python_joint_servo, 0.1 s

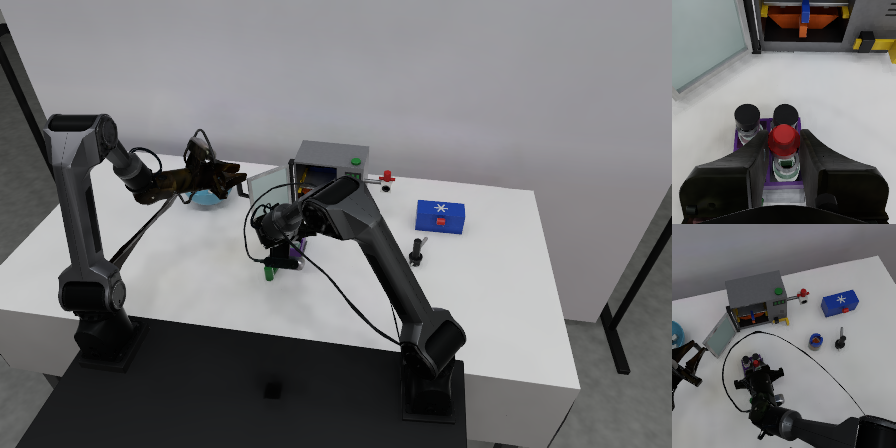R joints 52 133 -79 -77 39 -63, 384 40 89, 77 2 -64, 2 -100 -1, 21. L joints 6 115 -48 61 -61 -15, 442 186 200, 69 -68 -23, 72 68 16, 29. Camera -498 -229 888, 75 13 -65, 18 -98 0
right.servo_j([0.903, 2.317, -1.387, -1.344, 0.687, -1.094])
right.gripper.move(0.021)
left.servo_j([0.104, 2.001, -0.842, 1.063, -1.058, -0.255])
left.gripper.move(0.029)

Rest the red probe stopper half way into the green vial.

right.servo_j([0.905, 2.336, -1.387, -1.367, 0.681, -1.063])
right.gripper.move(0.016)
